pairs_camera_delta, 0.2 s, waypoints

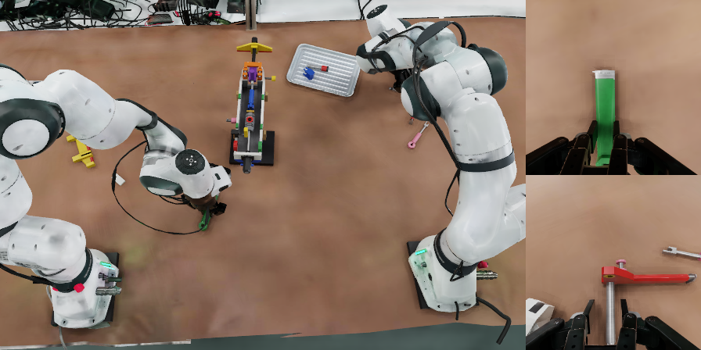R 534 -314 1473, 53 55 64, -40 83 -39, 36. L -175 118 1278, 0 42 91, 96 25 -12, 23. Camera 1221, 0 -43 -90

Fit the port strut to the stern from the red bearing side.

R: position x=+7 y=+10 z=+4 rotation rx=-0.1 ry=-0.6 rz=+0.1 grip=+1 | L: position x=+0 y=+0 z=+0 rotation rx=-0.1 ry=+0.0 rz=+0.0 grip=-23
